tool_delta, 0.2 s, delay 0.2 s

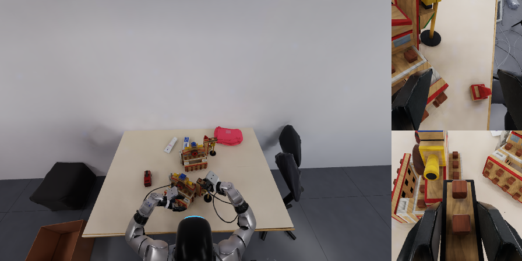R 46 828 394, -76 49 43, 50 1 86, 31. L -59 866 297, 87 48 8, 24 -29 -93, 63. Camera 1004, 0 72 70, 100 -1 0

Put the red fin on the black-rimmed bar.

R501500499500501499527 L500500500500500500501
